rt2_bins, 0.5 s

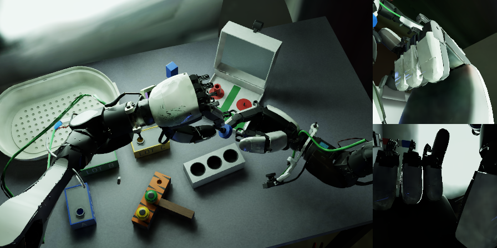R 370 -89 171, 18 68 71, -93 -12 35, 44, tips 41 108 70, 45 38 75, 24 75 5, 38 73 -10, 51 70 -25. L 376 -45 218, -64 -55 -53, 6 -73 68, 6, tips 35 -85 71, 37 -52 73, 22 -73 12, 37 -72 -1, 51 -71 -14. Camera -18 164 1008, 46 -17 -87, -35 -94 0

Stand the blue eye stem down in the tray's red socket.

0 129 133 134 129 130 128 126 128 128 128 128 128 128 128 128 128 128 128 128 128 128 128 128 127 128 127 128 128 255 128 128 128 128 128 128 128 128 128 128 128 128 128 128 128
